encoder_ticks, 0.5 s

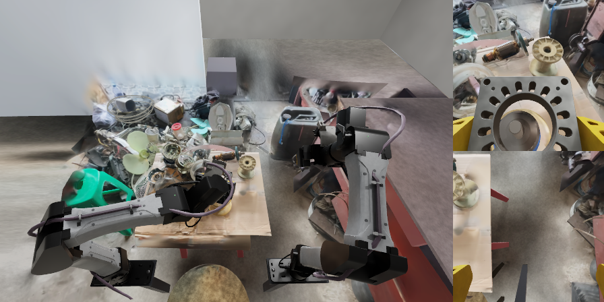R joints -13 77 97 -83 -5 -11, 277 -360 300, 46 -1 -89, -1 -100 1, 93. L joints -68 86 69 -25 -36 -33, 246 -31 225, 78 -32 -54, -35 -94 6, 73. Camera -113 -47 829, 63 -2 -78, -1 -100 1
1898,2922,3148,1105,1991,1919,93,1278,3031,2829,1766,1635,1675,73

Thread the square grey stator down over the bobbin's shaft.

1898,2922,3148,1105,1991,1919,94,1279,3014,2799,1767,1642,1678,32
